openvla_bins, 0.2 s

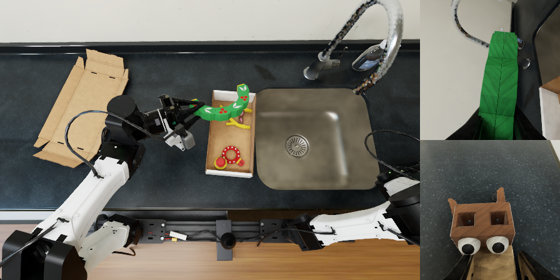R 705 124 743, 86 3 50, 12 96 -25, 36. L -27 -82 573, 92 -33 19, 5 60 80, 23. Camera 780, -1 -26 -96

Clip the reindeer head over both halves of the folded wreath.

125 119 121 132 127 123 76 131 124 126 105 138 122 33
